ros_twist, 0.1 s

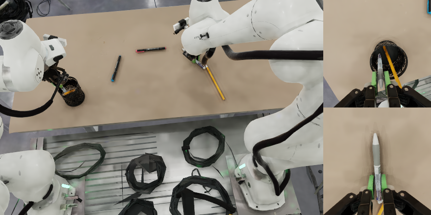R 472 -225 18, 0 0 -100, 56 -83 0, 10. L 338 315 135, 14 0 -99, -34 -94 -5, 10. Camera -238 -21 1001, 45 -3 -89, -11 -99 -2

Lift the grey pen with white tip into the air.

right_twist: {linear: {x: -0.005, y: -0.004, z: 0.127}, angular: {x: 0.00, y: 0.00, z: 0.00}}
right_gripper: {position: 0.000}
left_twist: {linear: {x: 0.000, y: 0.000, z: 0.000}, angular: {x: 0.02, y: 0.02, z: -0.02}}
left_gripper: {position: 0.026}
